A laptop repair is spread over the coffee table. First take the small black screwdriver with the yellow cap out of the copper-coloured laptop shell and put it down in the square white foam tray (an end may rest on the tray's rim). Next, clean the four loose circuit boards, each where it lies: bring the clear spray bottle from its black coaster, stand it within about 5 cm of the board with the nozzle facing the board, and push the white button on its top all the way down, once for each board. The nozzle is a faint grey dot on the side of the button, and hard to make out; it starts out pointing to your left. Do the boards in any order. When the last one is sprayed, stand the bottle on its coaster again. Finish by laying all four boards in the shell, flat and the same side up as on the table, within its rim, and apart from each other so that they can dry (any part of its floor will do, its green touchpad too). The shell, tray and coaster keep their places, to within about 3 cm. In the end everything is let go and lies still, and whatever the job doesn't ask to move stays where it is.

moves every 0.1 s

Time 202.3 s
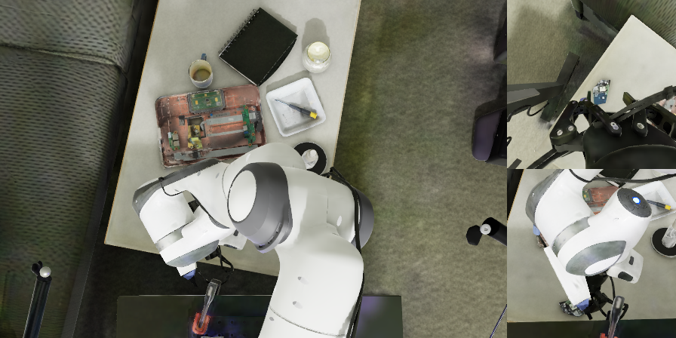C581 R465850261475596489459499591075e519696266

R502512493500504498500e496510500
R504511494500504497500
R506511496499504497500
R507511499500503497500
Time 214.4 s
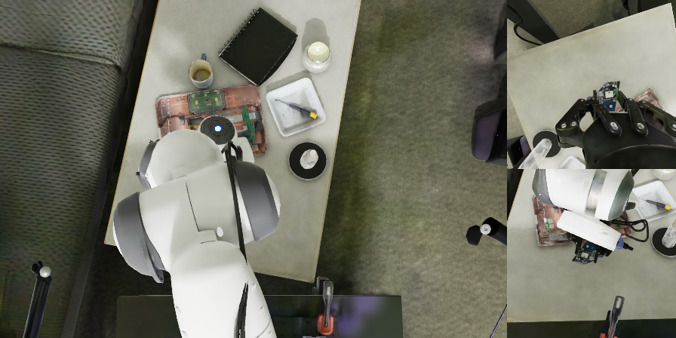C581 R474852293490597477410501544051e483684263

R506500554500471502490
R505502554500471501490
R505503554500470501490
R504504555500470501490
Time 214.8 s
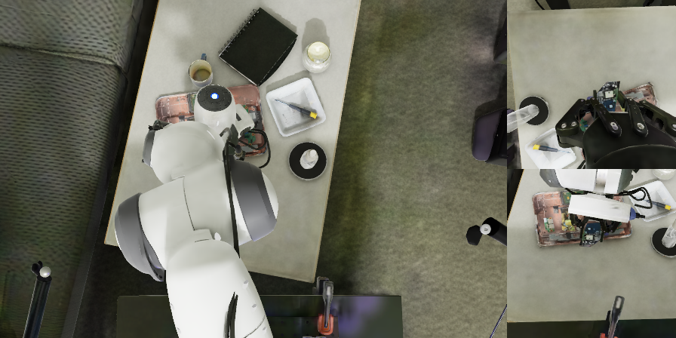C581 R478851306497597474402501517051e483688263

R504504555500470501490
R504506555500470502490
R503508553499472502490
R501508542499478502490
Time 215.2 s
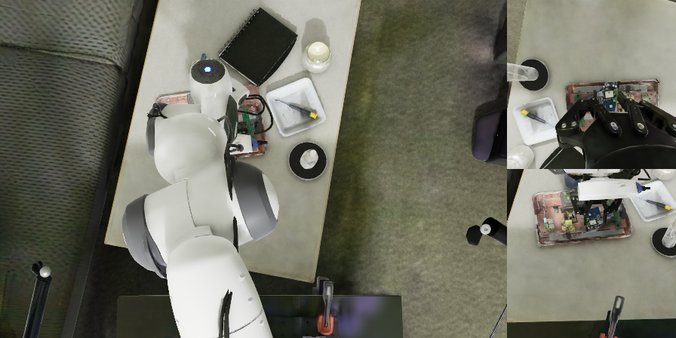C581 R481852319504596474400502490051e483696263

R499514535500482502490
R498518528500485502490
R497519524500487502490
R496514520500490502490
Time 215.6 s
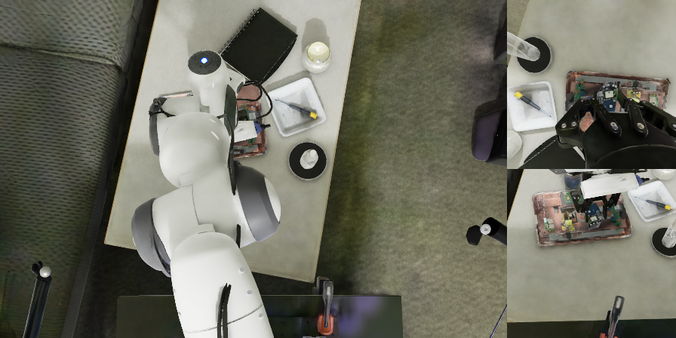C581 R482857325508596475403502477051e484705263

R496512516500493502490
R495509514500495502490
R495507512500497502490
R494505511499497503490
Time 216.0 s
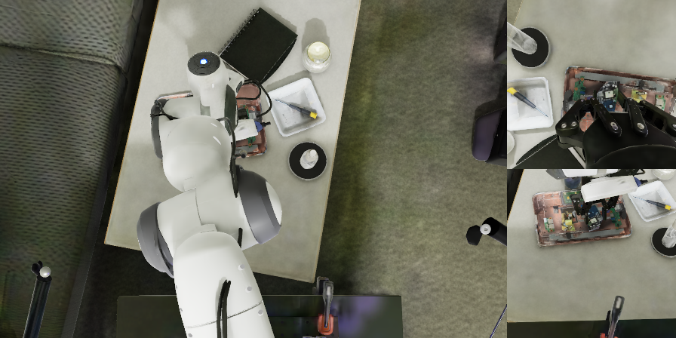C581 R482861326509596475403502475051e485710262

R494504510499498503490
R494504510500498502490
R494503510500498502490
R494503510500498502490e508512499
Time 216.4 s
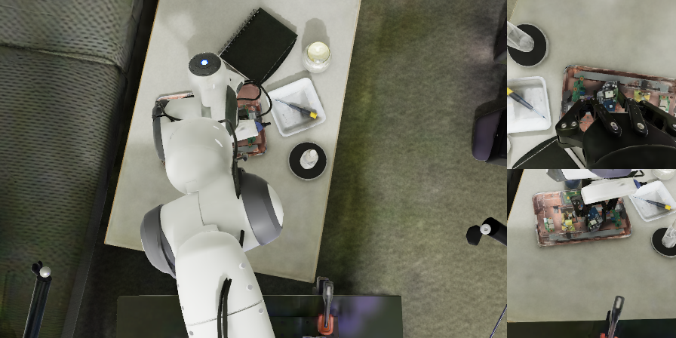C581 R482863326509596475403502474051e486713261

R494500510500498502490e508510499
R493498509
R493498508
R493498508
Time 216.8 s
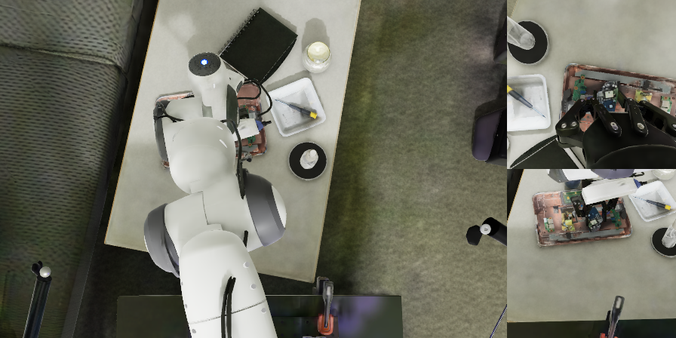C581 R482864327509596475404502473051e487714261

R493498508
R493498508
R493498506
R495498504
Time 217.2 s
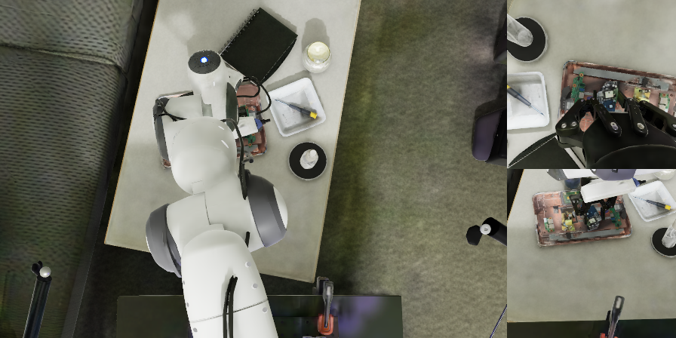C581 R481863328508597475404501473051e487715261

R497498502
R499499501
hold
hold
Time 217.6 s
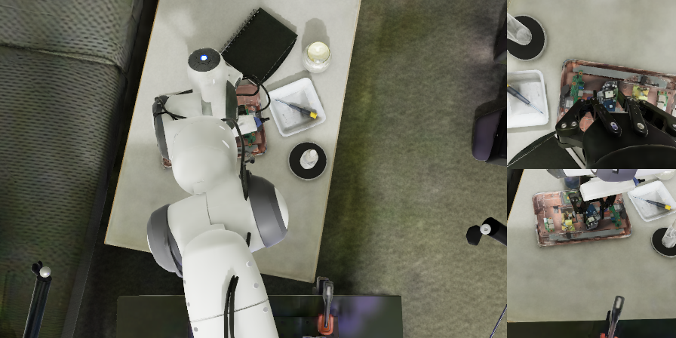C581 R481863329507597475404500473051e488716261

hold
hold
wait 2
R500499499500499500514
R500499499500499500512
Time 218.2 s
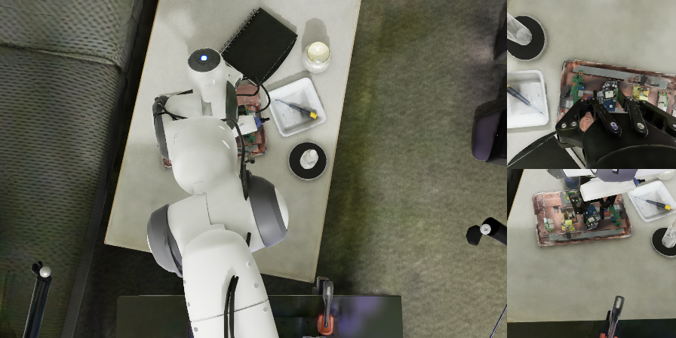C581 R481863329507597475404500473054e488716261

R500499499500500500512
R500499499500500500506
hold
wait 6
R499486500
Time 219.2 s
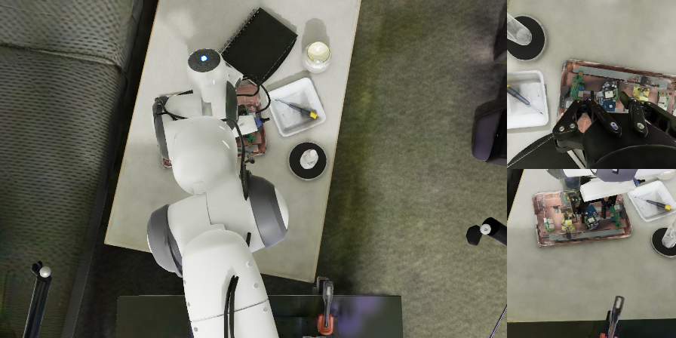C581 R481863328507597475404500473063e488715261

R499473500
R497451501503500501525
R495433501507500502525
R492420498511500504522
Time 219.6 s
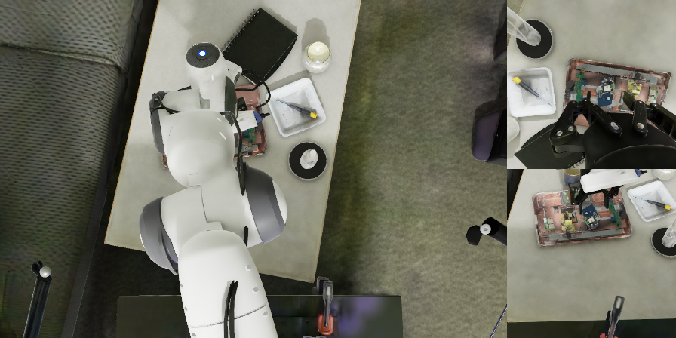C581 R480853332507598480404501472081e486704263

R489412492513500505512
R492432485509501504500
R493436482509501503500
R494438484511501503500
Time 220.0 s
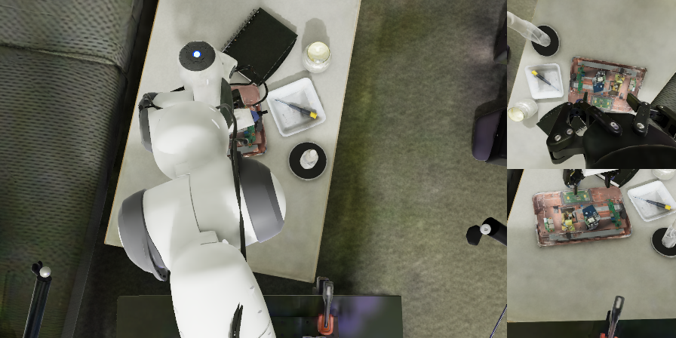C581 R477834332503600491404500472088e485681262

R495448487511501503500
R496455489509501503500
R498469491505502503500
R500481494503502502500
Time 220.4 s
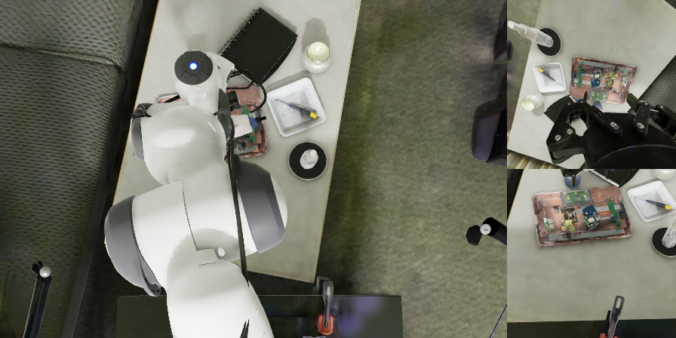C581 R475822329501600498404501471088e484668259

R501490498502502501500
R501495501502502501500
R501497503503501501500
R500497504503501501500
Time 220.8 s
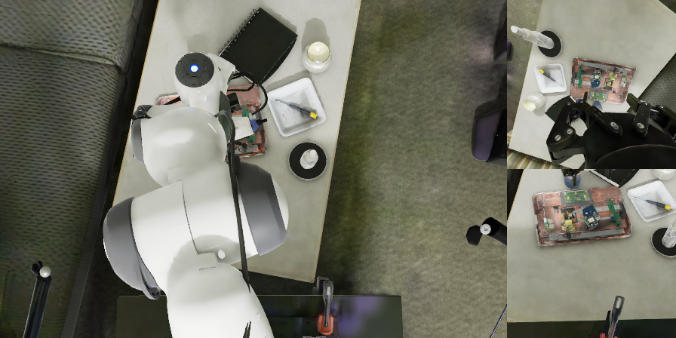C581 R475821329501600498404500472088e485666259

R500497503
R500497502
R500497501
hold
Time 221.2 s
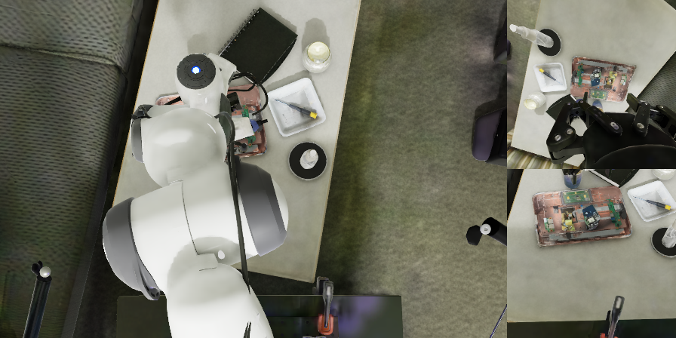C581 R475821329500600500404500472088e485666259

hold
hold
hold
hold
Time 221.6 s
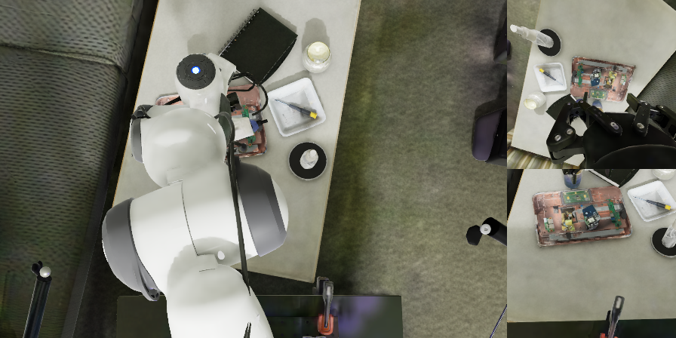C581 R475820329500600500404500472088e485665258

hold
hold
hold
hold
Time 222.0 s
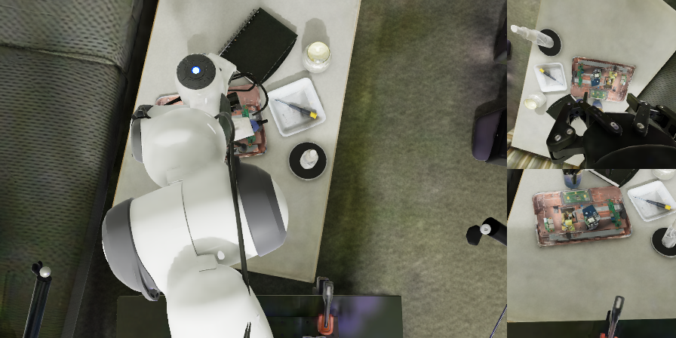C581 R475820329500600500404500472088e485665258

hold
hold
hold
hold
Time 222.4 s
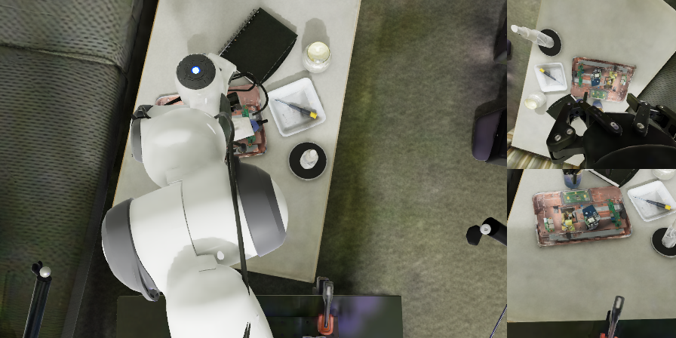C581 R475820329500600500404500472088e484665258

done
